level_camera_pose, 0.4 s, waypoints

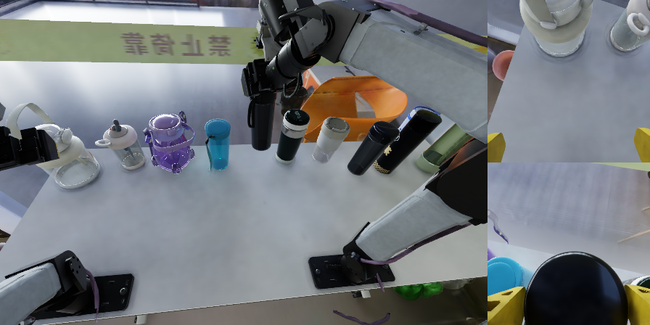R 64 253 469, -22 71 66, 94 -1 33, 70. L -408 306 241, -21 87 44, 90 0 44, 93. Camera 542, 4 76 65, 100 -5 0
R516563367478571566594499533070 L398576310479587544590500544093

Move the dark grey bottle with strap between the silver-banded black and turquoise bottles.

R515570368476565572595501530028 L398576310479587544590500543094
